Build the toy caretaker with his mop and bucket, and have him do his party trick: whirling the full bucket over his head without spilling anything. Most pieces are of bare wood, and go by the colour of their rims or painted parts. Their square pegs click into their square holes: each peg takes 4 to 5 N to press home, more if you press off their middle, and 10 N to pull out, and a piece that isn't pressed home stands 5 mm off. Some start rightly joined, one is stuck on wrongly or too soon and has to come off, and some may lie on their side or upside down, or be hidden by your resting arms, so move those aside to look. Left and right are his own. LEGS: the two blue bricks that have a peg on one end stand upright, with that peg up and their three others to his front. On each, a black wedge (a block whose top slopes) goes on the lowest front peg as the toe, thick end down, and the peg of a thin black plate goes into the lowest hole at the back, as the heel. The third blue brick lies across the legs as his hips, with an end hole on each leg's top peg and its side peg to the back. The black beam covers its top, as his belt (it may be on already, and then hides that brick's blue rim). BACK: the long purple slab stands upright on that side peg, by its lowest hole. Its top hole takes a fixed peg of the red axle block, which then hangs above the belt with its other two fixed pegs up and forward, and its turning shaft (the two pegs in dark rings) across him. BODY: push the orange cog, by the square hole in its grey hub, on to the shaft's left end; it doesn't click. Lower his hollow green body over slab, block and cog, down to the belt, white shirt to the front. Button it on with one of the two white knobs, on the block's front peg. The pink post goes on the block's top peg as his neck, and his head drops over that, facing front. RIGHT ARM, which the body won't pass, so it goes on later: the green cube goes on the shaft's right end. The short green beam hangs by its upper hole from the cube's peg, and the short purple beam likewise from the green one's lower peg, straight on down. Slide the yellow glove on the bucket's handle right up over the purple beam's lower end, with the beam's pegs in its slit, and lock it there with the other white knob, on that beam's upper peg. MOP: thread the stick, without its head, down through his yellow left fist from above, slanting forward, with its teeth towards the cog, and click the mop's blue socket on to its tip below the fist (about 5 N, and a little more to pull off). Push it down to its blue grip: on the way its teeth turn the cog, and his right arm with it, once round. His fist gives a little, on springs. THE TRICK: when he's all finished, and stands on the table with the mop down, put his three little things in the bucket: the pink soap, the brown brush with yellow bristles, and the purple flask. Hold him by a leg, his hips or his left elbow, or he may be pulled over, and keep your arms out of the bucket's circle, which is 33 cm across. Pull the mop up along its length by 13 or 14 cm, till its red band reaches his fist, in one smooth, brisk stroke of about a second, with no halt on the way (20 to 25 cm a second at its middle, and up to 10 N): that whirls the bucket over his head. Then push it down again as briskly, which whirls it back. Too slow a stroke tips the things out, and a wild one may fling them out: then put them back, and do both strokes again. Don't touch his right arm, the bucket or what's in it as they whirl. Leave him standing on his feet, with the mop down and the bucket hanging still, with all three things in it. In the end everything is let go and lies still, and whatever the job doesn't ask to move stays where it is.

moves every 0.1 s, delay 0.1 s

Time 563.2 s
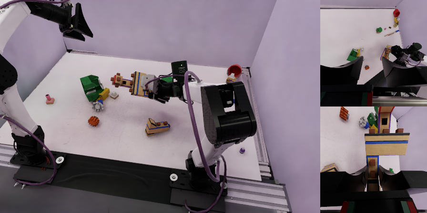C546 R488650414421545542509441581031 L430600445567555549574456448062

R489491499504494506490 L547515494508519498500
R489491499504494506490 L547520496503516497500
R489492498504494506490 L536518501501511497500
R489492499504494506490 L535525500497509498500
R489492498504494506490 L536529499493508498500
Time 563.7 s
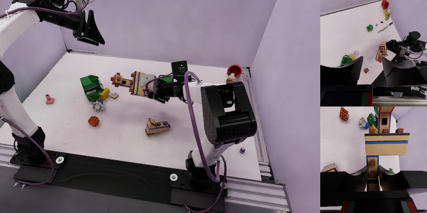C546 R488650414421544542510441580031 L443603439577552537561457433062

R489492498504494506490 L542534496490509498500
R489492498504494506490 L536533498490507499500
R489492498504494506490 L535535497488506499500
R489492498504494506490 L535536494487505500500
R489492498504494506490 L538537490486506500500
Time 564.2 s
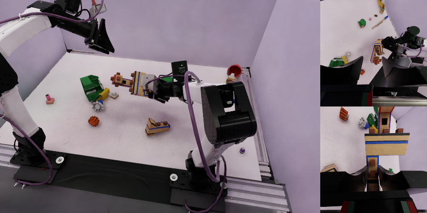C546 R487650414420544542510441580031 L454610434580554525554450433062

R490492498504494505490 L535535492487506500500
R492493500503495504490 L530533493488505500500
R494494501503497503490 L526530495490503500500
R496496501502498502490 L524528494491503500500
R497498501 L524526495492503501500
